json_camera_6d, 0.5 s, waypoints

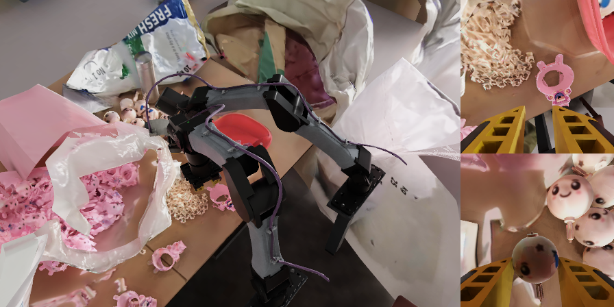R -194 -38 1402, -46 42 78, -20 -91 37, 43. L -65 83 1227, 11 55 83, 91 -40 14, 24. Camera 1137, 0 -60 -80
{"right": {"position": [-0.194, -0.038, 1.402], "rotation": [-0.863, -0.012, -0.506, -0.205, -0.906, 0.370], "gripper": 0.043}, "left": {"position": [-0.065, 0.083, 1.227], "rotation": [-0.405, -0.736, 0.543, 0.907, -0.397, 0.138], "gripper": 0.024}}

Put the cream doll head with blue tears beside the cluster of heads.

{"right": {"position": [-0.201, -0.037, 1.406], "rotation": [-0.854, -0.032, -0.520, -0.191, -0.910, 0.369], "gripper": 0.000}, "left": {"position": [-0.062, 0.084, 1.226], "rotation": [-0.399, -0.733, 0.551, 0.909, -0.397, 0.128], "gripper": 0.024}}
